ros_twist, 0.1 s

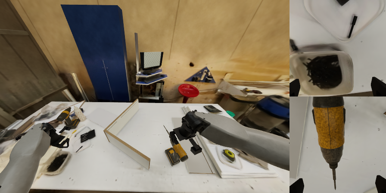R 417 -158 310, 10 4 -99, -32 95 0, 89. L 443 692 154, 0 1 -100, -19 -98 -1, 89. Base. Camera 153 59 821, 82 0 -58, 0 -100 0

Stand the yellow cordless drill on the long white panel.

right_twist: {linear: {x: 0.024, y: -0.021, z: -0.033}, angular: {x: -0.07, y: -0.15, z: -0.02}}
right_gripper: {position: 0.089}
left_twist: {linear: {x: 0.000, y: 0.000, z: 0.000}, angular: {x: 0.00, y: 0.00, z: 0.00}}
left_gripper: {position: 0.089}
cmd_vel: {linear: {x: 0.000, y: 0.000}, angular: {z: 0.00}}
